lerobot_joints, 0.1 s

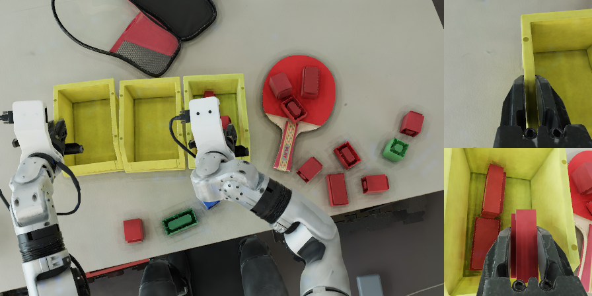R joints -53 -24 40 10 89 42 -81, 384 -106 68, 68 -29 -68, -17 -96 24, 23. L joints -53 27 0 39 -13 47 -15, 468 200 72, 80 -11 -60, -14 -99 0, 11. Camera 145 -45 838, 26 -6 -96, -23 -97 0
{"right_j1.pos": -53.2, "right_j2.pos": -23.5, "right_j3.pos": 39.7, "right_j4.pos": 10.2, "right_j5.pos": 89.5, "right_j6.pos": 41.8, "right_j7.pos": -80.8, "right_grip.pos": 28, "left_j1.pos": -53.4, "left_j2.pos": 26.6, "left_j3.pos": 0.1, "left_j4.pos": 39.1, "left_j5.pos": -13.5, "left_j6.pos": 47.1, "left_j7.pos": -15.1, "left_grip.pos": 13}

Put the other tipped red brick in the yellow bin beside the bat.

{"right_j1.pos": -51.8, "right_j2.pos": -23.0, "right_j3.pos": 41.1, "right_j4.pos": 11.7, "right_j5.pos": 87.1, "right_j6.pos": 40.3, "right_j7.pos": -78.6, "right_grip.pos": 0, "left_j1.pos": -53.4, "left_j2.pos": 26.6, "left_j3.pos": 0.1, "left_j4.pos": 39.1, "left_j5.pos": -13.5, "left_j6.pos": 47.1, "left_j7.pos": -15.1, "left_grip.pos": 0}
